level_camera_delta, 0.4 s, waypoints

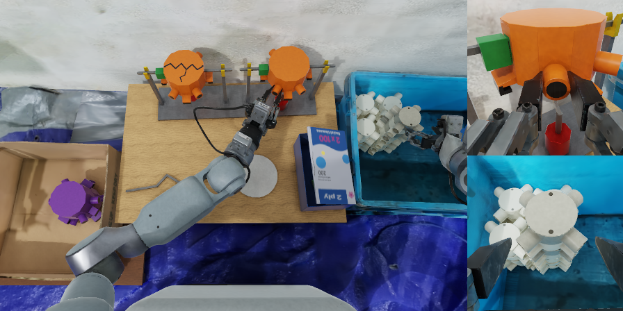R 521 890 343, 0 74 67, 100 0 0, 78. L 109 835 440, 47 11 87, 88 1 -48, 23. Camera 1184, -2 96 28, 100 2 0

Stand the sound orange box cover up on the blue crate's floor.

R500500500500500500501 L499484501500500500477
